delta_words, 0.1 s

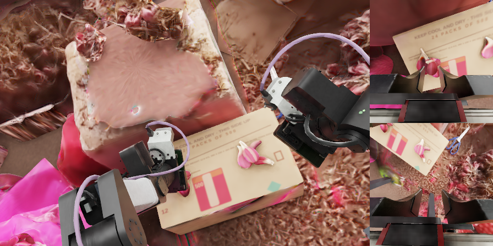R 26 733 262, -39 86 32, 63 -1 77, 57. L -318 905 263, 1 83 55, 100 0 -2, 40. Camera 1114, -28 87 40, 95 31 0

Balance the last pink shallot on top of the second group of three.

R right 0 open 1 L left 4 up 59 away 12 tipaway 3 tipleft 1 open 1
